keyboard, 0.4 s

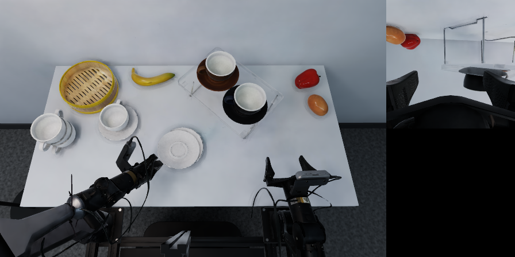R 290 737 186, -2 31 95, -100 4 -4, 100. L -119 796 189, 50 70 51, -49 71 -50, 0. Camera 881, 0 93 37, 100 0 0

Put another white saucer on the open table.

L> a7 f9 s7 i1 l1
